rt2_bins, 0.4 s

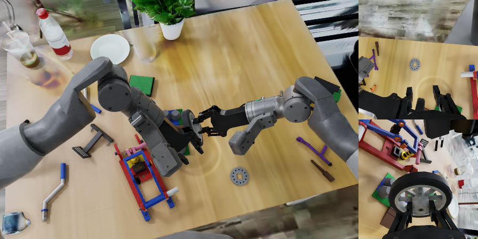R 442 -1 171, -8 86 -51, 45 48 75, 28. L 333 15 241, -21 -61 -76, -53 72 -44, 38. Camera 123 25 878, 43 4 -90, 10 -100 0

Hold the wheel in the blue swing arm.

0 128 128 128 128 128 128 255 167 138 121 173 75 103 121
